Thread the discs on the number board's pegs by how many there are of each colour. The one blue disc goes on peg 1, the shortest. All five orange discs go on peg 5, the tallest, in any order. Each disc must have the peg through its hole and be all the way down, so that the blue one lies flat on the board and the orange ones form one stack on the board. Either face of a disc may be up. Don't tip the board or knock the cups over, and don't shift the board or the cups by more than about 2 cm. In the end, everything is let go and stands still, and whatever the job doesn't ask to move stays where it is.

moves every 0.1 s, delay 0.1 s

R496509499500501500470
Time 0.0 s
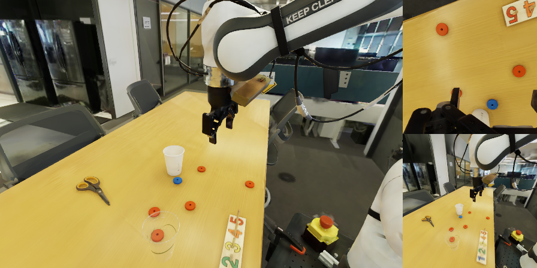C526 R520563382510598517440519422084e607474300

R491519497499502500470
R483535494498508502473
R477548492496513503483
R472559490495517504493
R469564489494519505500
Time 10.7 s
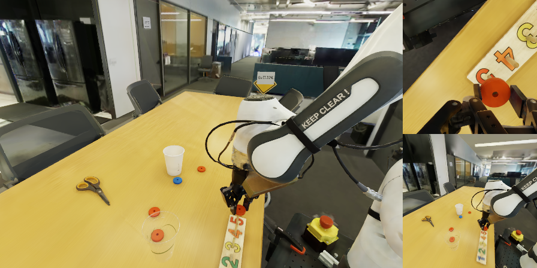C526 R535613357500600500408500461037e606474299

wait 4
R500505500
R500510500
R500514500
R501517500
R502519499
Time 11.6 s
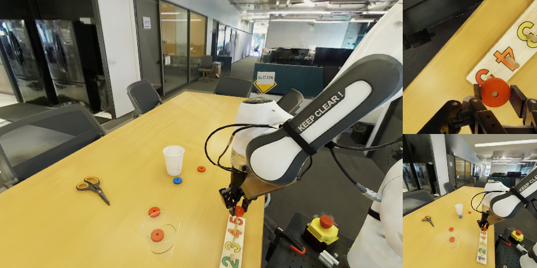C526 R535616358500600500408500461037e604473301

R502519499
R502514499
R503513498
R503512499
R503511499
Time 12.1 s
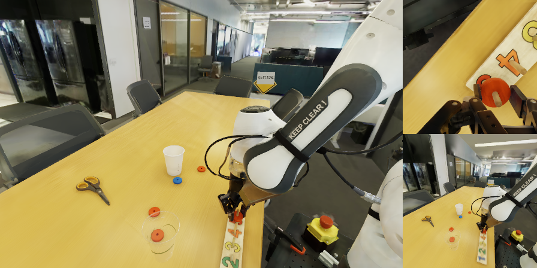C526 R534621358500600500408500461037e599473306

R503511499
R503512499
R503512499
R503509499
R504506499
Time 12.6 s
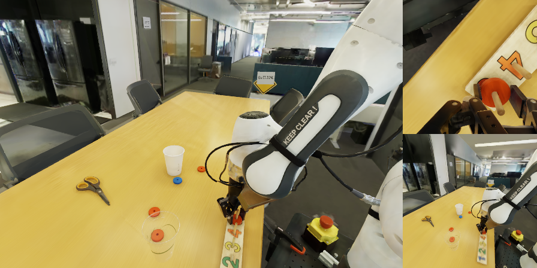C526 R534624358499600500408499461037e595473309

R504503499
R503501500
R503501500
R503501500
R503501500
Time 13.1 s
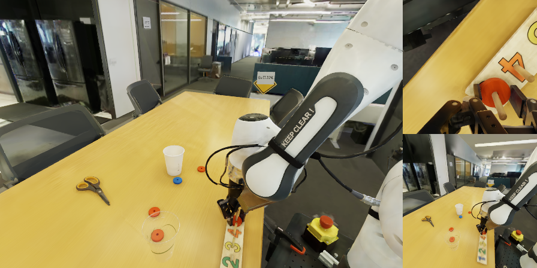C526 R534625358500600500408500462037e594473310

R503501499
R503500499
R502500499
hold
hold
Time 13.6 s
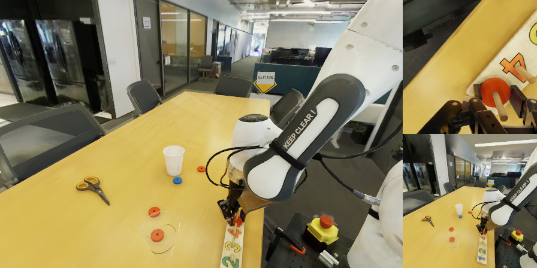C526 R534625358500600500408500462037e594473310

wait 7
R501499499500500500516
R501499500500500500516
R501499500499500500516
R500499500500500500510
R498488502
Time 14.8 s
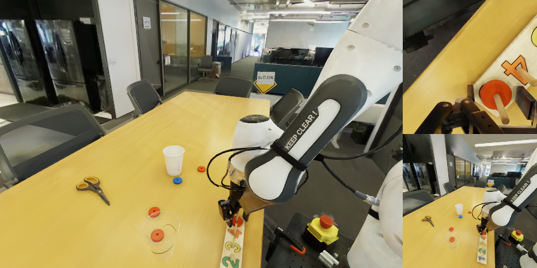C526 R535626357500600500408500462053e596473309

R498478502
R499467511
R499458519
R498461539
R499467556
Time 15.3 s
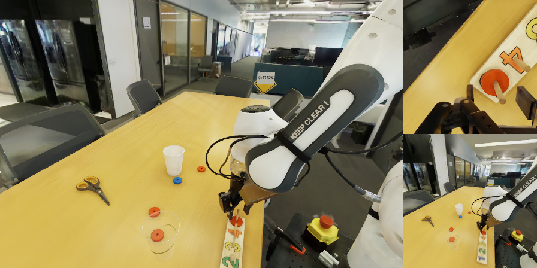C526 R535617361500600502407501463053e600473305

R504478569498498500500
R509488575497497499500
R518495574496497498500
R525500572496497498500
R533504566496497498500
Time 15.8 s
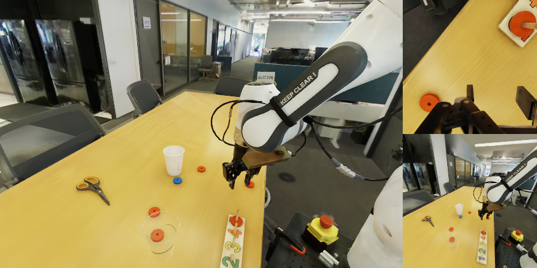C526 R541608386498600503407499464053e601473308

R539505560497497498500
R537513550497497498500
R534520542497497498500
R522528530497497498500
R513534524498496498500
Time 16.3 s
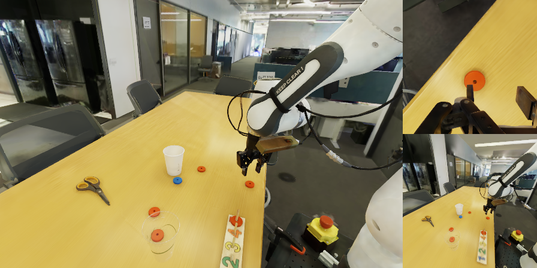C526 R556611401499600501407499464053e598473317

R504532517498496499500
R500529513499497499500
R499520512
R498513511
R498508511
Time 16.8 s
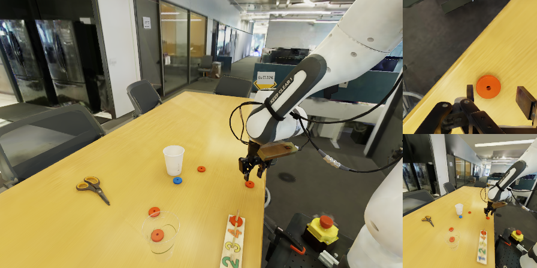C526 R557619403500600501407500463053e594474324

R498506511
R498506510
R498506509
R499506508
R499505506
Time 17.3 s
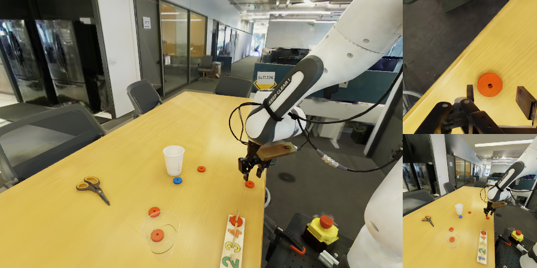C526 R557619405500600501407501462053e593475326

R498503503
R497501500
R497499499
R498498498
R498498498
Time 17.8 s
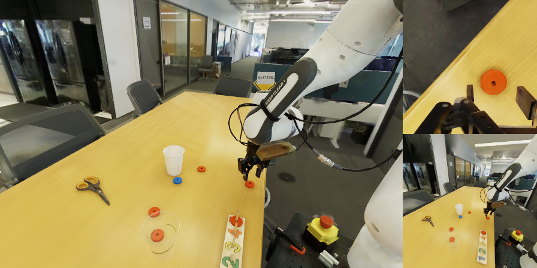C526 R557620406500600500408500462053e592475328

R499498498
R500498498
R500498498
R501498498
R501498498
R501498498
R500505498
R500510498
R499514497
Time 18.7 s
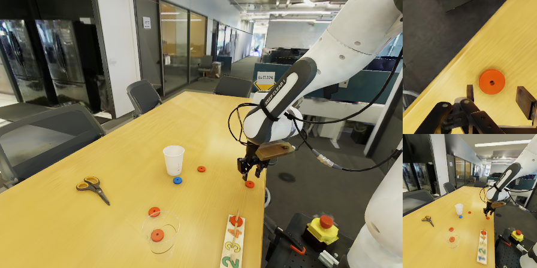C526 R556620406500600500408500462053e592475328

R500517497
R500518498
R500518499
R500518500
R500517500
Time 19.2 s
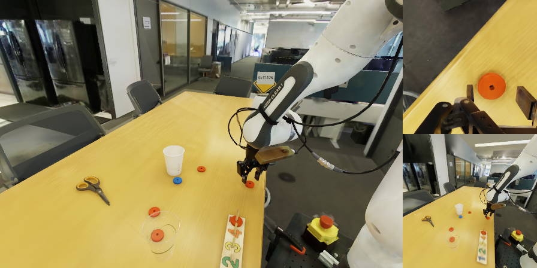C526 R556624406500600501407500462053e590476330

R500516500
R500513500
R500510500
R500508500
R500507500
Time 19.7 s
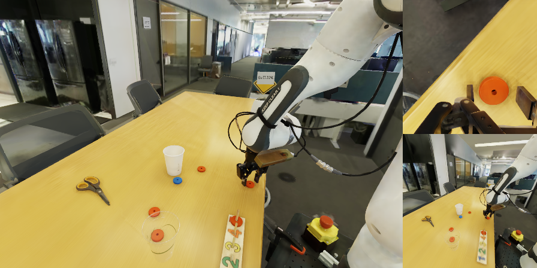C526 R556626406500600500407500462053e589477332

R500506500
R499505500
R499503500
hold
hold
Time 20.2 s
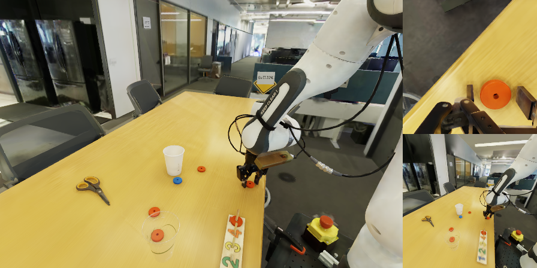C526 R557628405500600500408500462053e588477334

R498498501
R499498501
R499498501
hold
hold
hold
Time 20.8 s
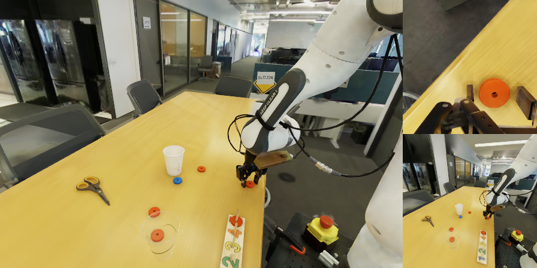C526 R556628406500600500408500462053e588477334

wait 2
R501499499499500500460
R501499499499500500460
R501499499499500500460
R501499499499500500460
R501490498500499500462
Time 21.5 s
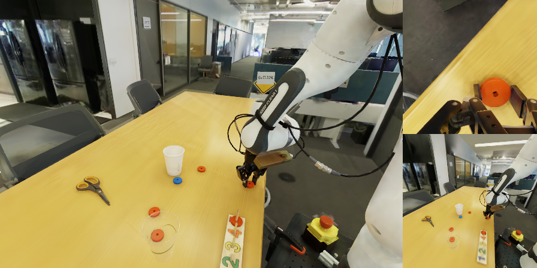C526 R556628406500600500408500462037e588477333

R500481498500499500462
R496468489500500500462
R493457480
R487455463
R482456449
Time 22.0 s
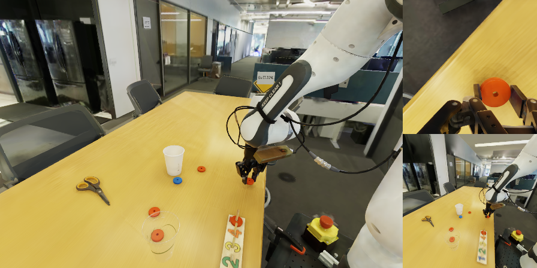C526 R553619403499600498408498461037e592475326

R480463436
R480468429503501499490
R481472428503501499490
R482473429503502499490
R483476433503503499490
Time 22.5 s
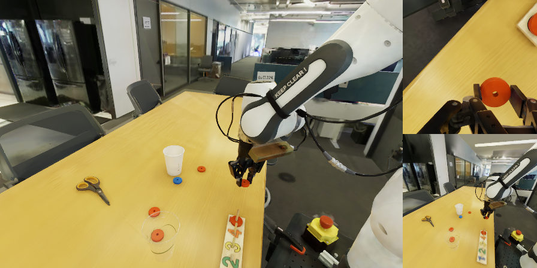C526 R542608380500600498409499459037e602473307

R483478436503503500490
R485489444503503501490
R488500451502503501490
R494513466502504501490
R498522477501504501490
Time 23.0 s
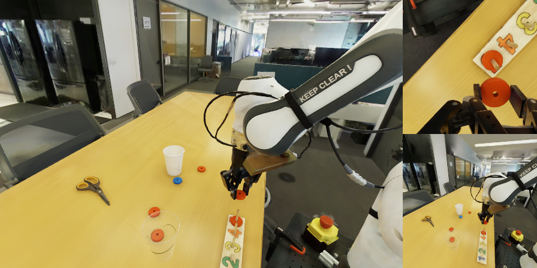C526 R535604360501600498409500458037e610475296

R500523489502504501490
R500522495502503501490
R498516498501503501490
R497511499501503501490
R497508499501503501490
